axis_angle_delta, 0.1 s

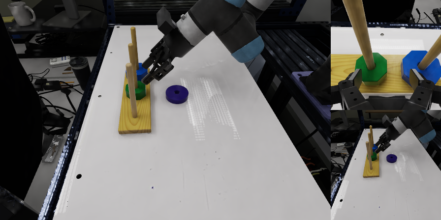R 608 -9 77, 70 1 -71, 1 -100 0, 70. Camera 579 467 411, -4 -69 -72, -100 6 0

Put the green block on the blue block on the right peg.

position: -0.1 2.8 -0.1; rotation: 0.87 0.09 -0.49 0.1
